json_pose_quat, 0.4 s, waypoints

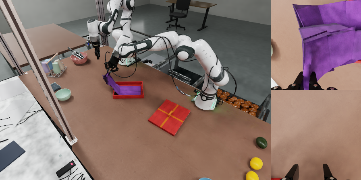R 369 -481 247, 0 1 -100, -69 -72 0, 40. L 477 -179 243, 44 -23 -87, -54 70 -46, 12. Camera 1082 759 972, -54 -54 -64, -71 71 0
{"right": {"position": [0.369, -0.481, 0.247], "rotation": [0.002, -0.928, 0.373, 0.003], "gripper": 0.040}, "left": {"position": [0.477, -0.179, 0.243], "rotation": [0.173, -0.335, 0.907, -0.190], "gripper": 0.012}}

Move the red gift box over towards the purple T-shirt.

{"right": {"rotation": [0.003, -0.927, 0.374, 0.003]}, "left": {"position": [0.424, -0.104, 0.239], "rotation": [0.185, -0.368, 0.896, -0.165], "gripper": 0.000}}
